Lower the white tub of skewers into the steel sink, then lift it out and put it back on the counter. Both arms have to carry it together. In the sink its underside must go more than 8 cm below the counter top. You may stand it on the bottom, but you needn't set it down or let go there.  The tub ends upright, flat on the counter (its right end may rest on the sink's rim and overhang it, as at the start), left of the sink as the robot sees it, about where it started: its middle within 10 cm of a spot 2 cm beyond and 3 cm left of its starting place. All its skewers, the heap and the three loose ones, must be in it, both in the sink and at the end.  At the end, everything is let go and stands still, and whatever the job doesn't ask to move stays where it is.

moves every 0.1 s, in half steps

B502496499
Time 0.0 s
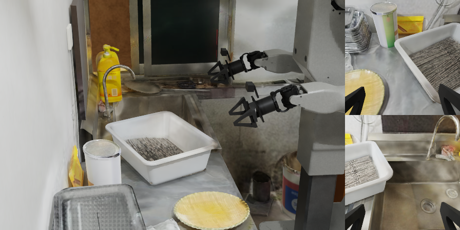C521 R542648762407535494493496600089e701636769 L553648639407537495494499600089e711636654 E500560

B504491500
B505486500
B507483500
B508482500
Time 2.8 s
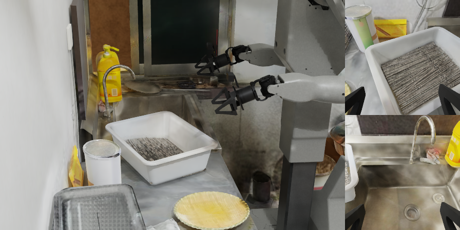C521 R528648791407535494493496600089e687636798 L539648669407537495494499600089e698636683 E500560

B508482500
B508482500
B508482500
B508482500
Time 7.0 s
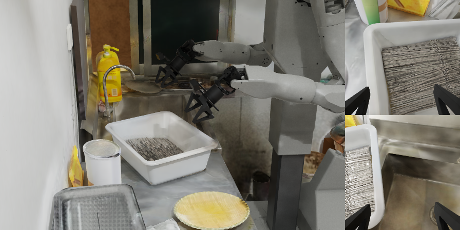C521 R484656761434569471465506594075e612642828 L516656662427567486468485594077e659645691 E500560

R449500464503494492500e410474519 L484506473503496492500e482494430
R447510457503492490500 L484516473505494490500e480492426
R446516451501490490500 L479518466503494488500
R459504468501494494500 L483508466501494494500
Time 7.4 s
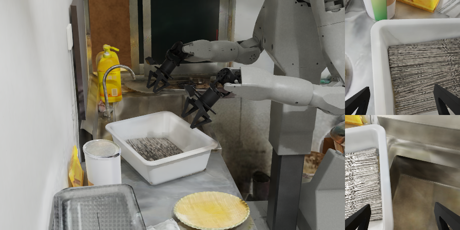C521 R475659752440574468461508592075e596638829 L513659656433572485463484591077e655644680 E500560

R461506465501494492495e429470504 L482508476502496494493
R460514452501492488495e420464497 L484520477505494490493e475494460
R450522448501490488500 L483528468505494488500e472492455
R448502474 L484512471502494494500
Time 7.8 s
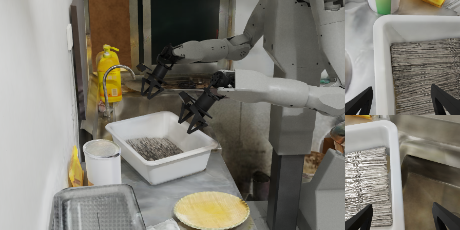C521 R468664743449578465456511589070e583632826 L511663652438577486459483589070e650643674 E500560

R452502470500496494500 L484512473502494494500
R464516453499492490500e429458488 L484522477505494492500e477490462
R470526449501492490500e427452490 L482524478505494492500e478488454
R459506466500496494500 L486514471500496494500
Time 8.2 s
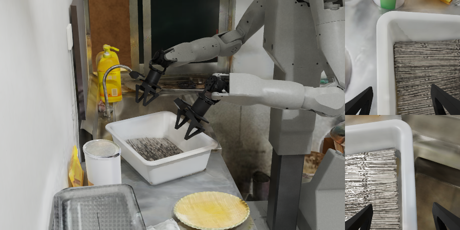C521 R464669733457582462452515586070e572626823 L508668649443581487455482587070e646641668 E500560

R454492492 L490504473
R471496490500498498495e460468499 L491506487502496498500e491486459
R486508479498496496495e461468505 L493510491502496496500e494480447
R487512485 L496508482
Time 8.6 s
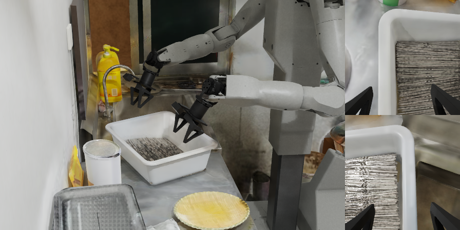C521 R460671730460583461451516586066e564620822 L507670648445583487452481586070e644639662 E500560

R474496496500500500500 L494500473496498498500
R483496491e470472501 L493504489e493482459
R487502487e470470503 L495506494502498498500e494478449
R487498491500498498500 L497504486
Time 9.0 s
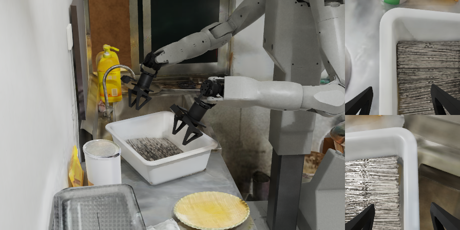C521 R458672728461584461450517585066e560616821 L506672647446583488452481586070e643637656 E500560

R478496498 L494498473496496498500
R486496495 L495500492e494488475
R496498498e490488503 L496498500e498488478
R502498494e492490505
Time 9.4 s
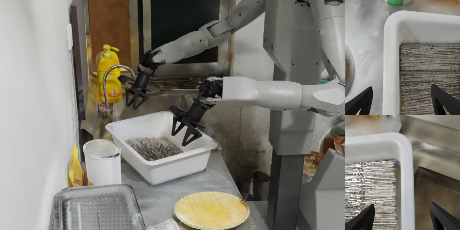C521 R456672727462584461451517585066e558614820 L506672645447584487451482585070e642635652 E500560

L499496488
R490492503 L500498494
R492494503
R496498504
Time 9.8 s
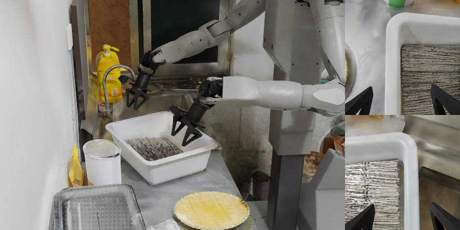C521 R456671727462584461450517585066e557614820 L506672645447584487450482585070e642635652 E500560

R496500504 L500500496
R496498504
R498498504
R498498502
R496500504
R496500504
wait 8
R502514502 L498514498
R502530504 L498530496
R504552502 L498550496e502486476
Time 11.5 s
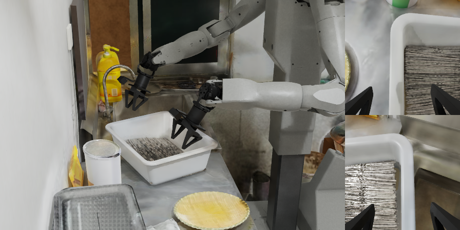C521 R455674728460583461451517585066e557614820 L505675643447584485450483585070e642634651 E500560

R506564499e495496494 L500560502e502486474
R506542497e490490497 L500536496
R505530492 L497528492
R491518493 L494530500
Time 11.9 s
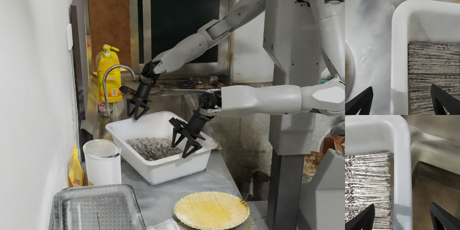C521 R456684729461584461451517586066e557613820 L505684643447584485450483585070e643633648 E500560

R496530496 L496536504e497494490
R505526492 L502528504e499494488
R507524491 L498518500
R507520491 L494512498
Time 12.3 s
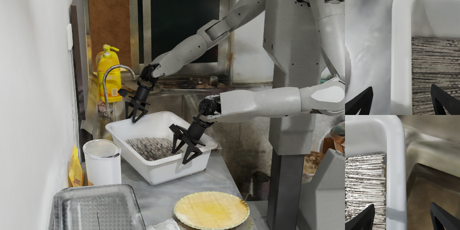C521 R454688729460583462451516586066e556613817 L506690643448584485450484585070e642632647 E500560

R507520493 L496514502
R507520493e494494496 L498516504
R507516493e494494498 L500514506
R504514494498498498490 L498512506502500502486
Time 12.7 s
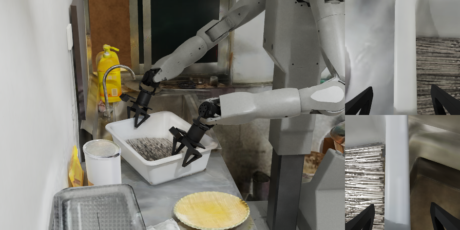C521 R456693729462584461451517585063e556613817 L506692642447584485450484585067e642632647 E500560

R496506496498498500490 L496514506502500502486
R498508496500500500495 L498514506502500500493
R503506492500500500460 L500508506502500500460e499496494
R507504491500498500460 L498502506502500502460e499496494
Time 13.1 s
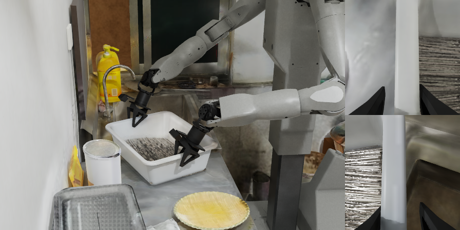C521 R456693728462583460450518585031e556613816 L505694643447584486450482585032e642632647 E500560

R504502494500500500460 L498500506502502500460
R500504502502500500477 L500500500500500500478
R500504502502500500477 L500500500498500500478
R500504502502500502477 L500500500498502500478
R500504502
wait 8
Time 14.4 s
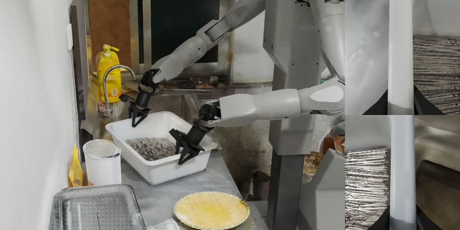C521 R456693727462583459450519585023e556613815 L505694644446583487450481585023e642632646 E500560

R492480499 L493480493
R484460495500500504490 L487460489498498502490
R483440493500500506490 L485438489496498504490
R475414490497500508490 L477412484495498508490
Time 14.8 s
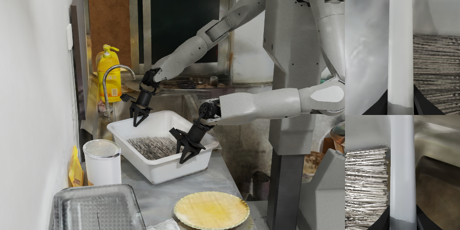C521 R458692728464585461451518585023e556613817 L507693645449585488450482585023e642632646 E500560

R469398487497500510490 L471400484495498510490
R459386487495500512490 L466392479495496514490
R455402484495500514490 L464408477495496514490
R457424486497500512490 L468434479497496514490
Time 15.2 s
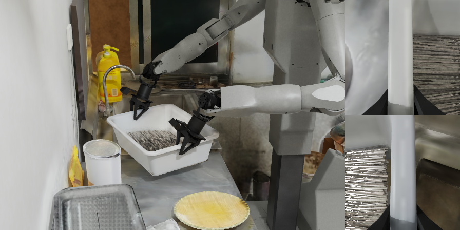C521 R458685728463584460451519585023e556612821 L506684644449585487451483586023e642631645 E500560

R463442491497500510490 L473452484497496512490
R467446491497500510490 L475456484497496510490
R465446491497500510490 L475454484497496510490
R465444489497500510490 L473454484497496510490
R467444489497500510490 L473454484497496510490
R465444489497500510490 L473454484497496512490
R465444489497500510490 L473454484497496512490
R468444503497502510490 L470452494497498512490
R470444518497504510490 L470454503497498512490
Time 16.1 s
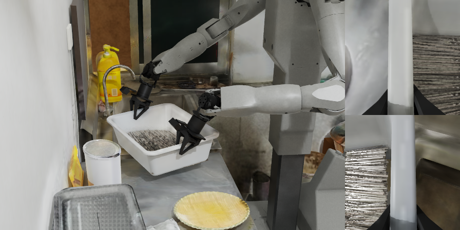C521 R458684729463584461452518586023e556612822 L506684645449585488451483586023e642631645 E500560

R479446538497506510490 L466454525497502512490
R483448557497508510490 L462454541497504510490
R480448544495506510490 L463452529497502510490
R480448542495508510490 L462452527497504512490e479494492
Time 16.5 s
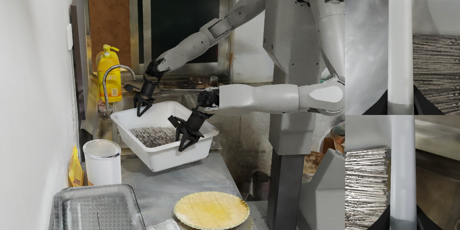C521 R462685740462585463455518588023e560614832 L506685654449586491455483588023e641632647 E500560

R479444552497510512490e505484559 L459450531495506514490e475492490
R483442561497512512490e508482567 L455446534495506514490
R475438536495506512490 L458446522497502512490
R474440540497506512490 L458448526497502512490
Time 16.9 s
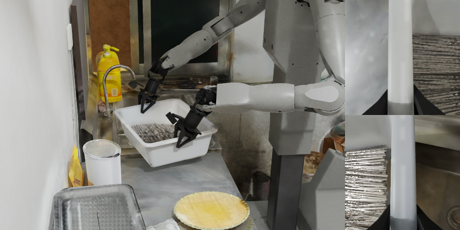C521 R465685751460585466461518590023e564613842 L504685662448585494461483590023e638632647 E500560

R479442552497510512490 L455448532497506512490
R487444561495512512490 L454448542497508512490e468496499
R480446542497508510490 L461452529497504512490e472494494
R480446542497508510490 L461452529499504512490
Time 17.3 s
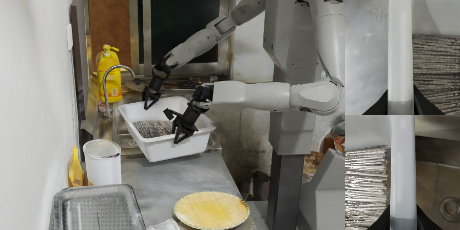C521 R469686762458585468467518593023e569614851 L502685672448585497467483593023e635632648 E500560

R480444550497510512490 L457450532499504512490
R483442561497512512490 L450446544497506512490
R476442544497508512490 L455448532499504512490
R478444546499506512490 L459452535499504512490
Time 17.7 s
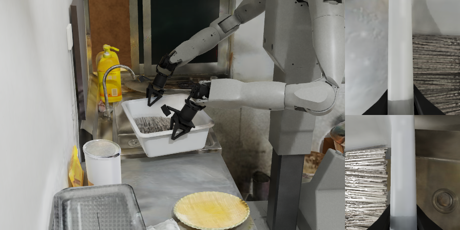C521 R472685773456585471473518594023e574613859 L499685680448585500473483595023e632633650 E500560

R481446557499508512490 L456454541499504512490
R485446565497510512490 L454452552499506512490e459498507
R478446548499508510490 L457452535499502512490e466494499
R478446548499508510490 L459452537499502512490
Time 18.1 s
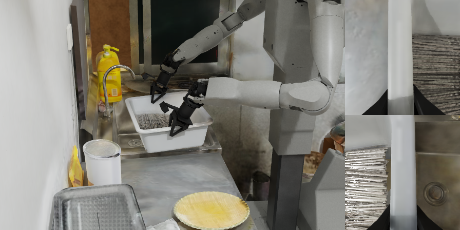C521 R476686784454585474478518596023e580611867 L498685690448585504478483596023e628633651 E500560

R479446556499508512490 L456450540499504512490
R483444567497510512490 L453448556499506514490
R476446552499506512490 L459452539501502512490
R471448554499506510490 L458454543501500512490
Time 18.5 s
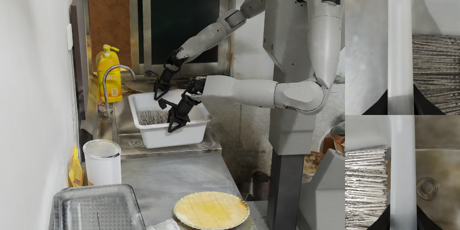C521 R479686794453585476483518597024e585609874 L496685700448585506483483597023e624635655 E500560

R471448560499506512490 L453452552499502512490
R470446574499508512490 L449448564499502512490e452502528
R465444555499506512490 L452448544499500512490e458498517
R461442555499504512490e514484523 L452448542501498512490
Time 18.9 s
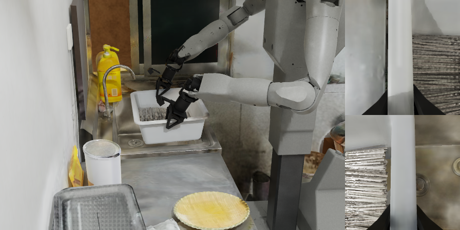C521 R480686806452585478487518598024e589606880 L494686710448585508487483598023e620636659 E500560

R459444561499502512490e516484523 L453448554501498512490
R462450575499504512490 L452452568501498512490
R463450561501504510490 L458454551501498512490
R449450556499502510490 L450454546501496512490
